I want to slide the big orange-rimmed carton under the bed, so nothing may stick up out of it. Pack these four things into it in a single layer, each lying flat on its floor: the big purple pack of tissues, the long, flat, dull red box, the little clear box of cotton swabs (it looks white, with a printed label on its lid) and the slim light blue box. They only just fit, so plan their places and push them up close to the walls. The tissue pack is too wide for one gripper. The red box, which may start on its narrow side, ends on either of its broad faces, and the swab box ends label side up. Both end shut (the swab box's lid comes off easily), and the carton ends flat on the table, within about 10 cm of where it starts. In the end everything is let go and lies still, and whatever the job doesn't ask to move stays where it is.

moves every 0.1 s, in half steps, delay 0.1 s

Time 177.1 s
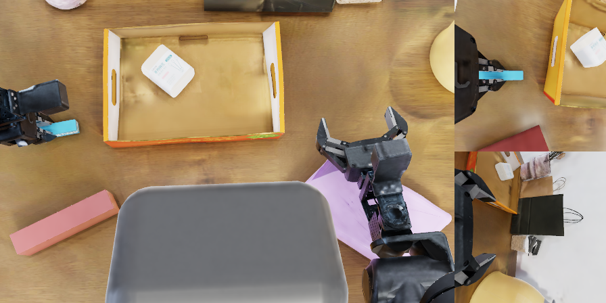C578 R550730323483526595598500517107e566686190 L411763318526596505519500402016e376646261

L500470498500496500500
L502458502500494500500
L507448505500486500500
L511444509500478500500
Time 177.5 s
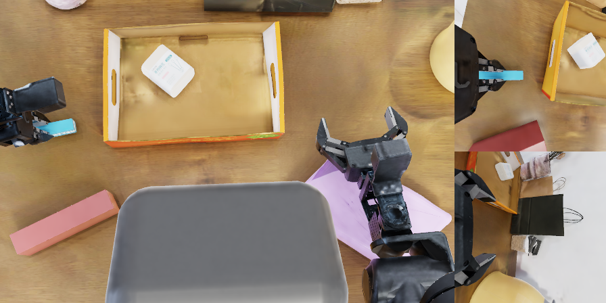C578 R550730323483526595598500517107e566686190 L411757317525597506525499403016e375643259

L514444510502472500500
L516448510502468500500
L517452510502468500500
L522454511502468500500
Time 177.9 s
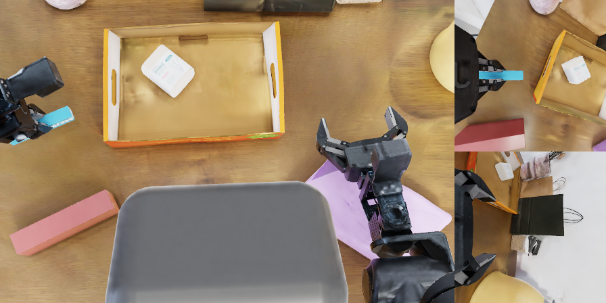C578 R550730323483526595598500517107e566686190 L414747318523597511547499412016e373640257

L528466512502468500500
L534476513502468500500
L544488512502468500500
L548496514500466500500
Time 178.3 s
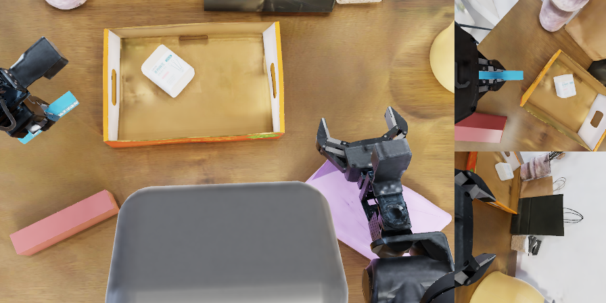C578 R550730323483526595598500517107e566686190 L420742321518597518568501427016e374640259

L548502514500466498500
L546502514500468498500
L548504512500466500500
L548502514500466500500
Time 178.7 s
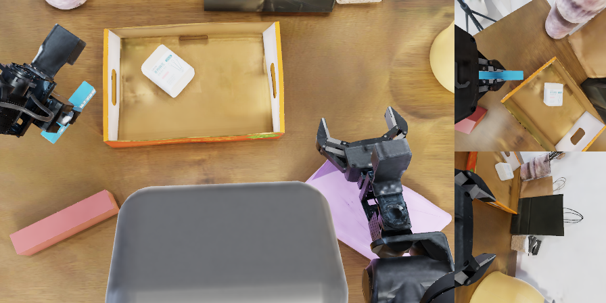C578 R550730323483526595598500517107e566686190 L430742324513597522585501447016e377644264

L550504511500468498500
L548504512500466500500
L548504510500466500500
L550504509500466498500
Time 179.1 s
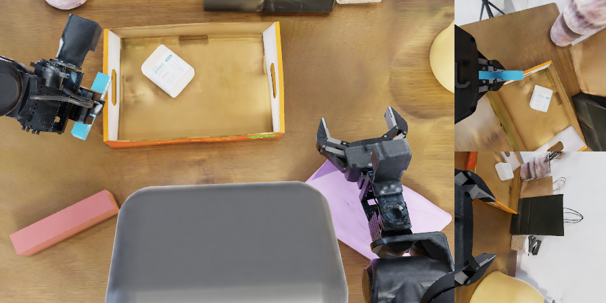C578 R550730323483526595598500517107e566686190 L439742326507596525596501471016e382649268

L545504508500470498500
L539504507500476498500
L531502506500480498500
L518502502498488500500
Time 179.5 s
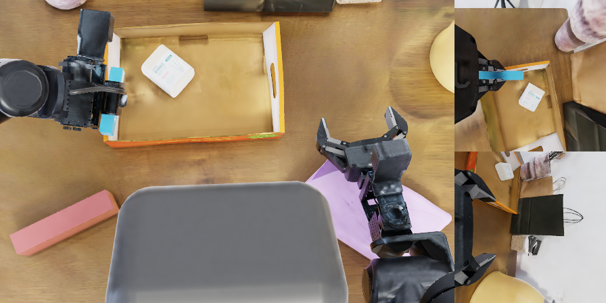C578 R550730323483526595598500517107e566686190 L447742328502597526600500491016e386654270

L514502500498490500500
L515500504500488500500
L519502503500490498500
L518502502500490498500
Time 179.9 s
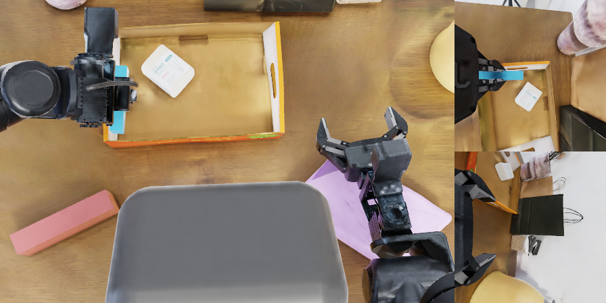C578 R550730323483526595598500517107e566686190 L450742329500597526600500498016e387655271

L512502500500492500500
L514500500500494500500
L514500502500492498500
L512500500
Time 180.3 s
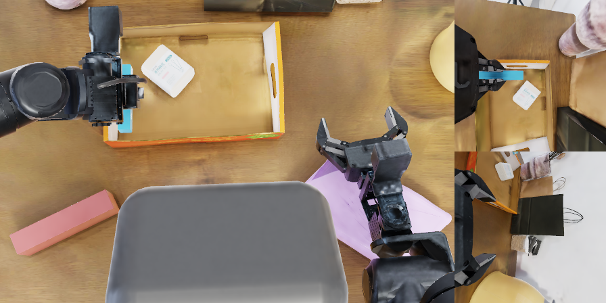C578 R550730323483526595598500517107e566686190 L452743330499597526600500505016e389657272

L504500497
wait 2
L502506500
L502514500
L502532500
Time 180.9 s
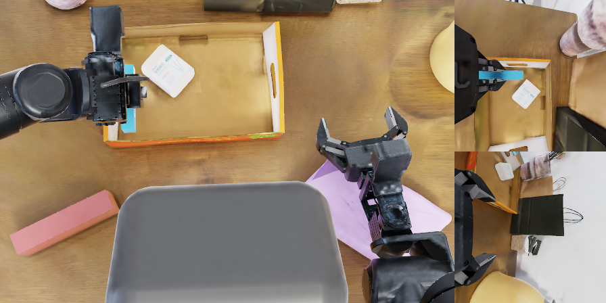C578 R550730323483526595598500517107e566686190 L453743330499597526600499505016e390658272

L499548496
L499556494
L499552494
L499540496
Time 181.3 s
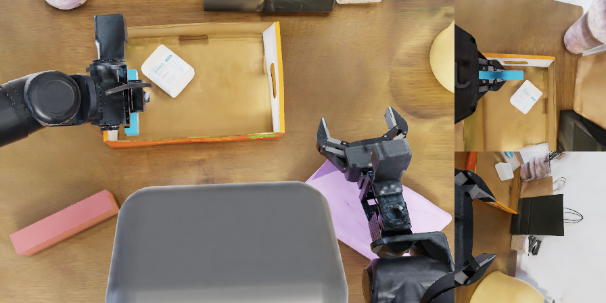C578 R550730323483526595598500517107e566686190 L453754330499597526600499505016e392661272

L499532496
L500528498
L501526496
L501522496
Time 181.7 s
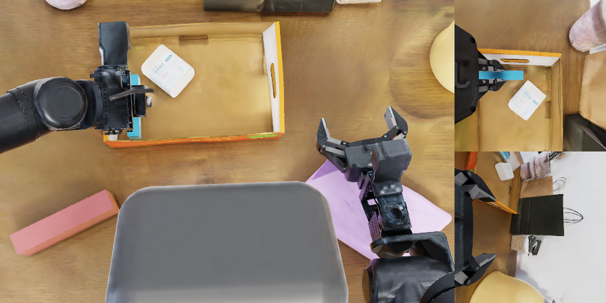C578 R550730323483526595598500517107e566686190 L453758330499597526600499505016e394663272

L499518496
L500518498
L500518498
L502514498
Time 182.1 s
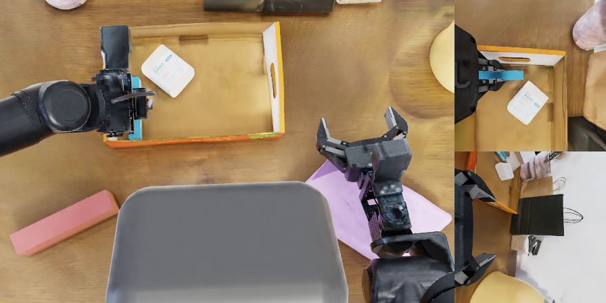C578 R550730323483526595598500517107e566686190 L453762330499597526600499505016e395664273

L500510498
L500510498
L500508498
L501504496
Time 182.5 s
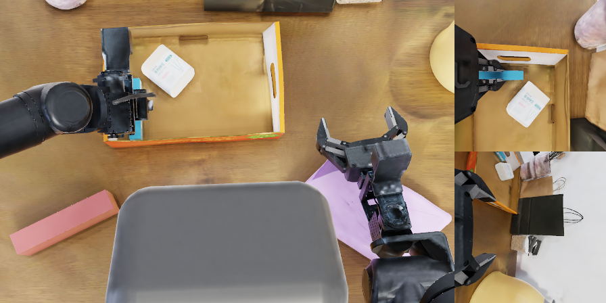C578 R550730323483526595598500517107e566686190 L453763330499597526600500505016e396665273

hold
hold
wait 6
L500502500500500500514
hold
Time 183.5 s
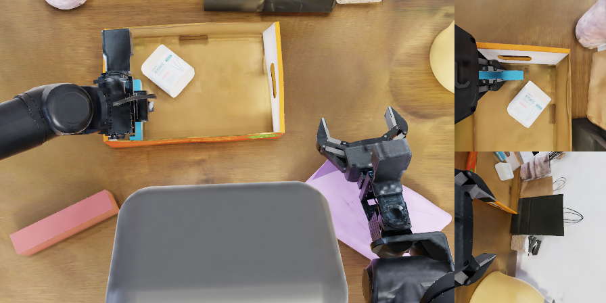C578 R550730323483526595598500517107e566686190 L453763329499597526600500505019e396665272

L500500500500500500495
L500500500500500500488
L500500500500500500491
hold
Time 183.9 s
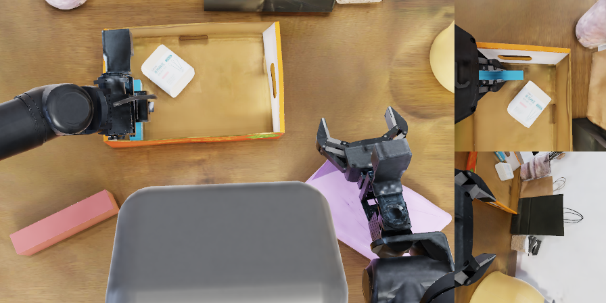C578 R550730323483526595598500517107e566686190 L453763329499597526600500505018e396665272

hold
hold
hold
L498500500500500500510
L498500500500500500510
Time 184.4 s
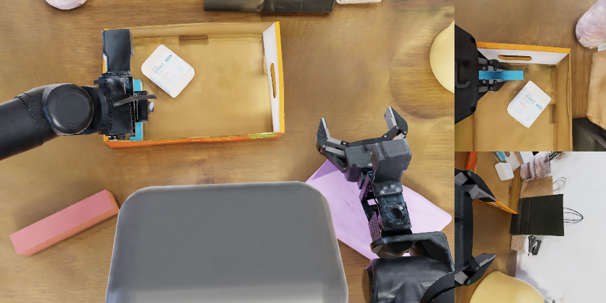C578 R550730323483526595598500517107e566686190 L453763329499597526600500505020e396665272

L500500500500500500507
hold
hold
hold
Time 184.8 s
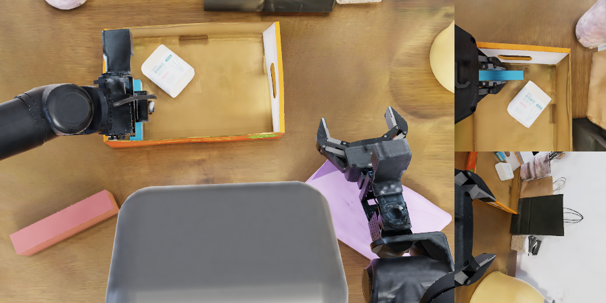C578 R550730323483526595598500517107e566686190 L453763329499597526600500505026e396665272

hold
L500496500500500500507
L500492502500500500507
L500472502500500500505
L500454502
L501432510
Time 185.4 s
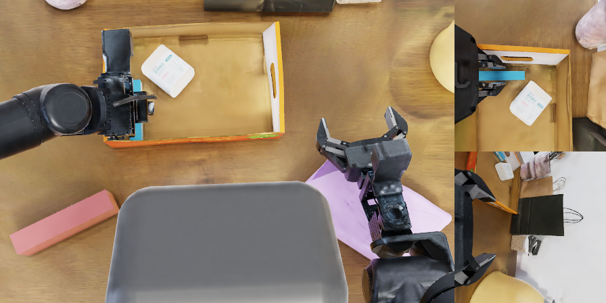C578 R550730323483526595598500517107e566686190 L453757328499597525600500505033e394662272

L503420510502502500500
L509430519502510500509
L515448524500518500509
L520470532498526500517
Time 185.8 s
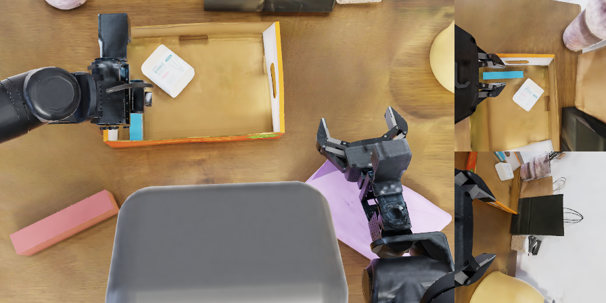C578 R550730323483526595598500517107e566686190 L454747330500597524600501498041e393658275

L528486539498530500513
L524496541498532502520
L526500539498534502514
L524500539498534502520
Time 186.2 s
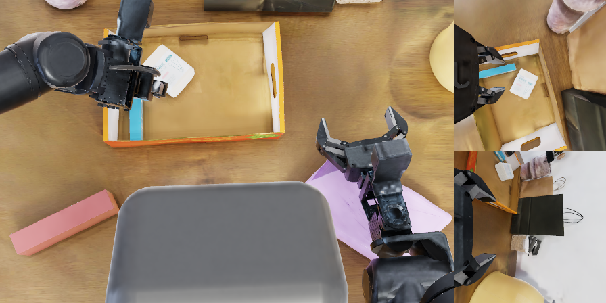C578 R550730323483526595598500517107e566686190 L460746336505598521596500474064e399655282

L526498539498534502514
L523496537498530502521
L521496533498526502515
L516498526498520502509
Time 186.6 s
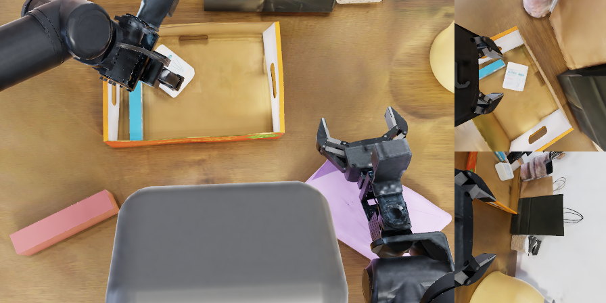C578 R550730323483526595598500517107e566686190 L465747343510598517587500451089e409652290

L513498520498516502512
L510498517500514502510
L508498517500512500507
L508498515498512500500
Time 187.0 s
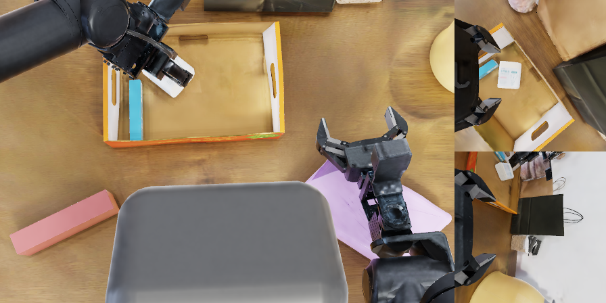C578 R550730323483526595598500517107e566686190 L467747346511598515582500443100e414650293

L506498511500508502500
L506496511500508502500
L506498511498510500500
L505496509
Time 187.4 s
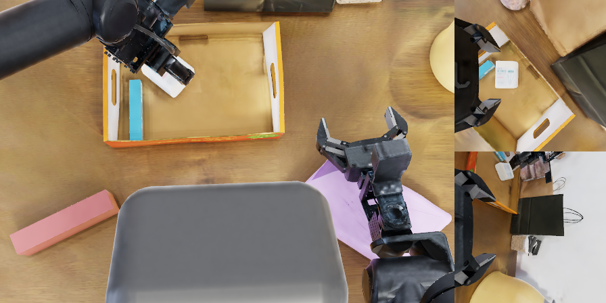C578 R550730323483526595598500517107e566686190 L469747347511598513578499437100e418649295

L501496504
hold
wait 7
L498510502
L499520504
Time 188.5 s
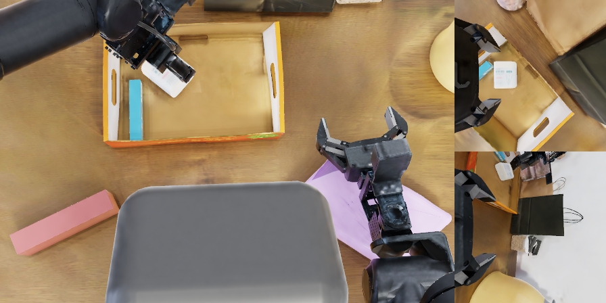C578 R550730323483526595598500517107e566686190 L469747348511599513577500437100e419649295

L498542502502498500500
L500560498
L499564494
L499556496
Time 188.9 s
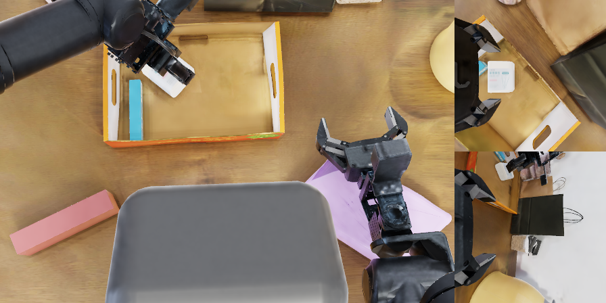C578 R550730323483526595598500517107e566686190 L468758349511598514578500437100e423653295

L499538496
L499524494
L502510498500500500470
L502506498500500500470
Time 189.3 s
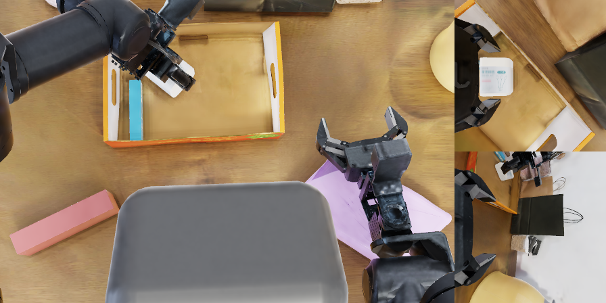C578 R550730323483526595598500517107e566686190 L468761349511598514578500437092e425655294

L502504500500500500479
L502504500500500500490
L502502498500500500490
L500502498500500500490
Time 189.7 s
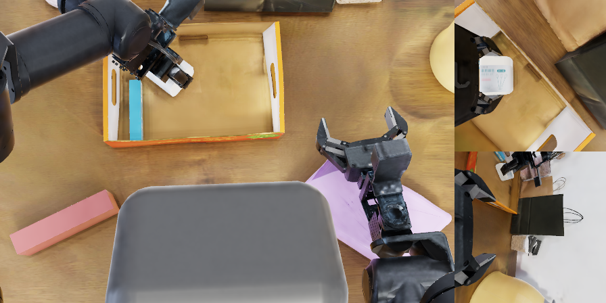C578 R550730323483526595598500517107e566686190 L468761349511598514578501437081e425655294

L502496498
L502488498
L502474498500498500490
L502462502500494500490
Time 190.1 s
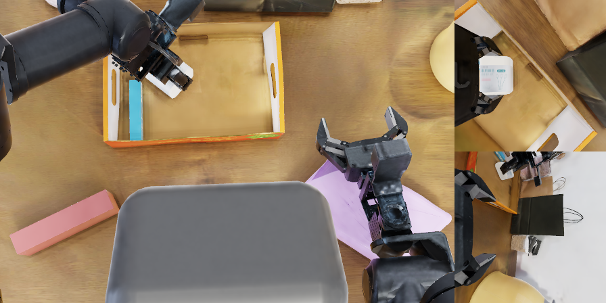C578 R550730323483526595598500517107e566686190 L468760348510599514578501438081e423655294

L503464494500486498490
L504468485502480498490
L502484469502474498490
L502498457500470498490
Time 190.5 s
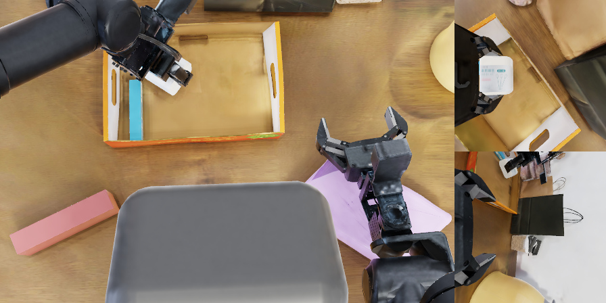C578 R550730323483526595598500517107e566686190 L468753345507598517586502450081e417655292

L503506451497466496490
L503504451499466496490
L503506451500466498490
L503506449497468496490
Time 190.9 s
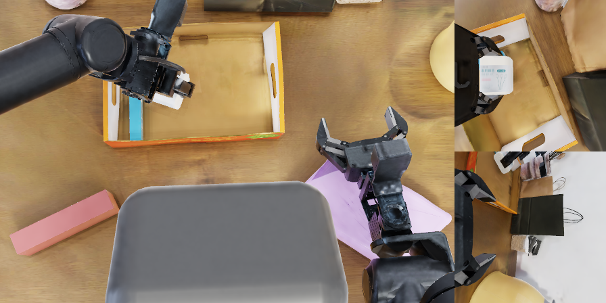C578 R550730323483526595598500517107e566686190 L467753336503598518596502473081e409660286

L504504467497482496490
L500504474500484498490
L503500475502478500490
L504504467498480498490
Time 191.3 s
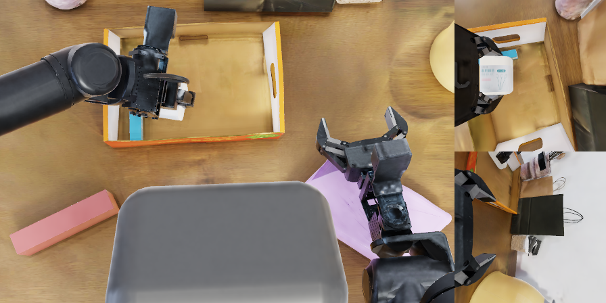C578 R550730323483526595598500517107e566686190 L467754330501598519599501489081e405664281

L505504479498488498490
L502502488500490498490
L502500486500488498490
L500502484500488500490
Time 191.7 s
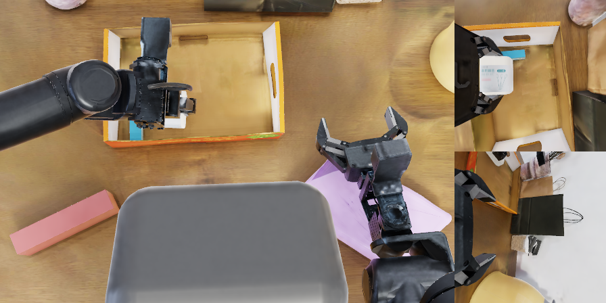C578 R550730323483526595598500517107e566686190 L467754326500598518600501497081e403666277

L502502484500490500490
L502500488500492498490
L501500490500492498490
L501500490500492500490
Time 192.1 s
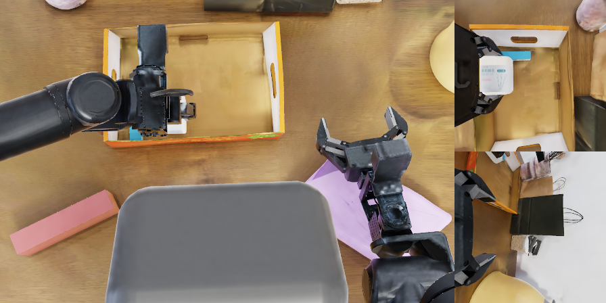C578 R550730323483526595598500517107e566686190 L467754324498598518600501504081e401667275

L503502492
L501502496
hold
hold
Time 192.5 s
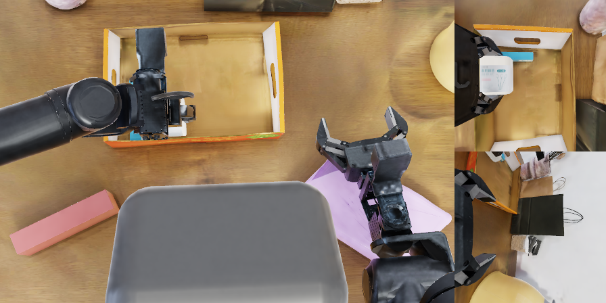C578 R550730323483526595598500517107e566686190 L467754323498598518600501506081e401668274

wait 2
L502506502
L501514504
L498526502
L498534498
L495532491
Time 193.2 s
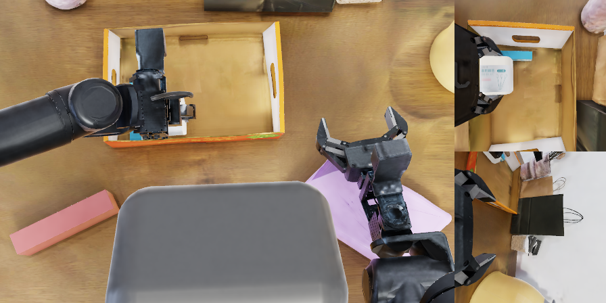C578 R550730323483526595598500517107e566686190 L467758324499598518600500506081e402669274

L490524489
L482514488
L475508491
L483506494
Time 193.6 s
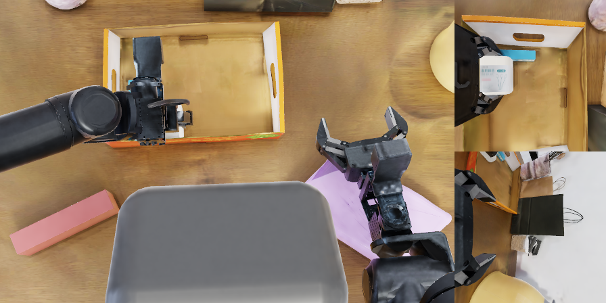C578 R550730323483526595598500517107e566686190 L464761322499598518600500506081e401669273

L487504496
L487502496
L483504496
L483504496
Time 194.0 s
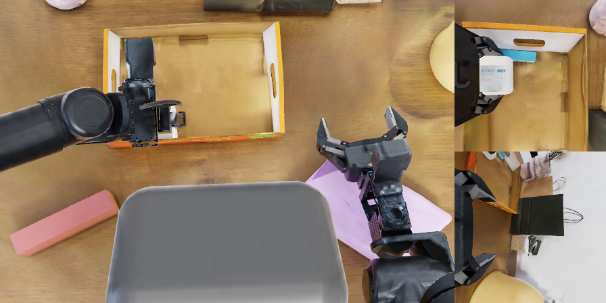C578 R550730323483526595598500517107e566686190 L462761322499598518600500506081e399669272

L481504497
L481504497
L488504498
L492504497
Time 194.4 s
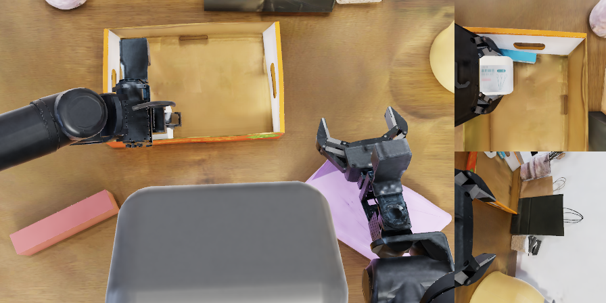C578 R550730323483526595598500517107e566686190 L460761321499598518600500506081e398668272

L494504499
L494504499
L496504499
L496504499
L496504499
L496504499
L496504499
L496502499
L496502499
L496502499
L496502499
R505500493496502503500 L496502499500500500505
R508502485495504505500 L496502499
R518504467487510508500e535476477 L498502498500500500514
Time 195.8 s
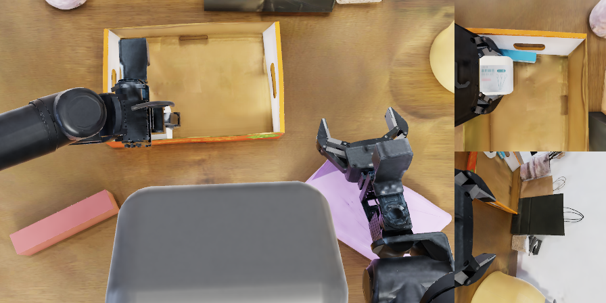C578 R551730321484527595599502516107e567684188 L460761321499598518600499506081e398668271

R526508452482514513500e546464467
R526506440478512513494 L502496500500500500506
R531510433474516516494 L504490499
R537506432476518515492e529450458 L506470501
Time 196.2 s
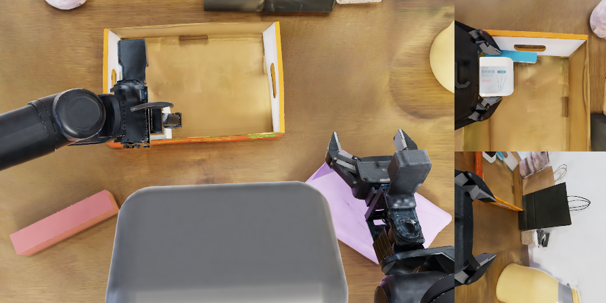C578 R556731311490541591599515504103e572678181 L459762321498598518600501506091e397667271

R537508432476518515495e541448462 L505452503
R535510433474514514494 L503432506
R535508433476516513500 L498424500502504498500
R525502458487510508500e526464482 L500450502502506498500
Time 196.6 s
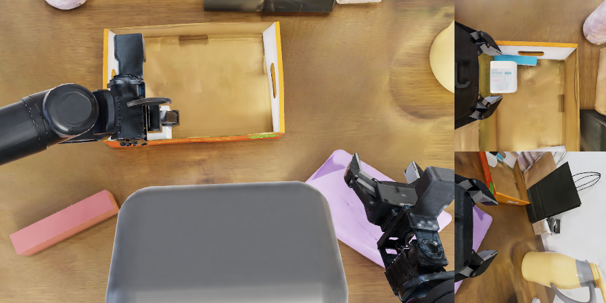C578 R564733298496555583596526488095e576669174 L459751319499599517600501505090e393664270

R524504456483510508500e536462485 L491466493504512497500
R529508444478514513500 L481468476504520497500
R537506434476516515493 L469478466504528499500
R539508432474518516493e521448477 L464492459504534497500
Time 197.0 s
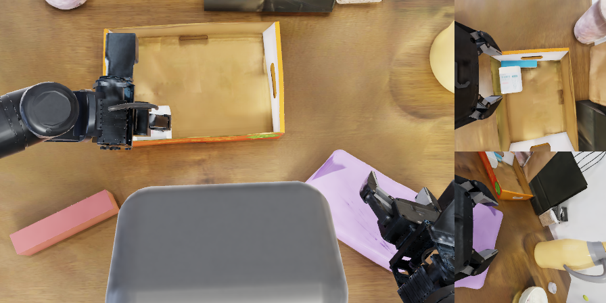C578 R568734288497566575590534474093e580661170 L455745315502598519600500491090e387659267

R541506434474518514492e528446482 L461498453502536498500
R537506432476516513495 L458498455502534500500
R539506432476516513494 L462496457504534499505
R541508432474518514500e523450489 L461498455504534497505
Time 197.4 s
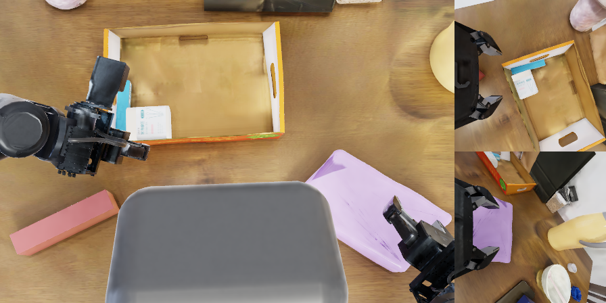C578 R575735274496578562581538456085e583651167 L446746306508598520594499465091e379653261

R541506434474518514494e527448492 L463498453502536498500
R539508432474516514500 L461498453502534500500
R538508436476514513495 L461496455504534497500
R537506443479514511500 L461498453502534498500
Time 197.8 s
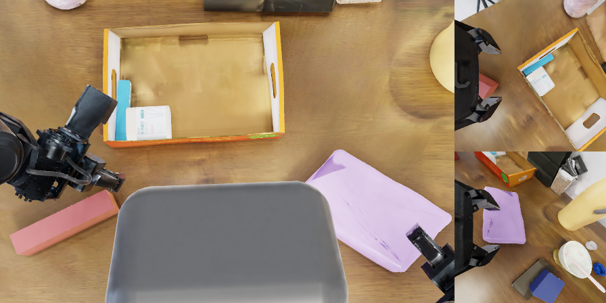C578 R583737260493588546568538438078e587643165 L437746295516597519579499439094e372646252

R529504458485510506500 L461498451502534500500
R518504471488506504500 L463498453502534500500
R508502487 L465498452502532498500
R503502495 L470498460502526498500
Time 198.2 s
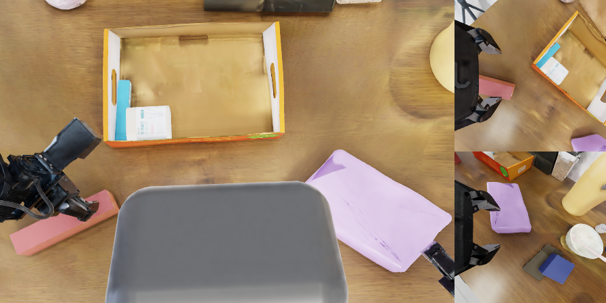C578 R586737256492591541565536433077e588639165 L429746287520597517564500423094e369640244

Re508490503 L479498467500520498500
Re510490503 L486500472500516498505
R499500496 L489500477502514498505
L489500479500512498500
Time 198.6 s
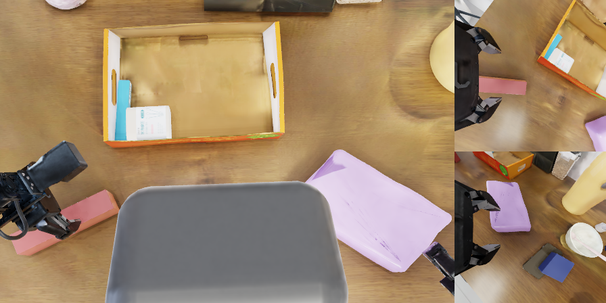C578 R586737255492591541565535433077e589638165 L425746282523596515553501415098e366636238

L492500483500510500500
L494500487500508500500
L498498488
L497498490500506498500
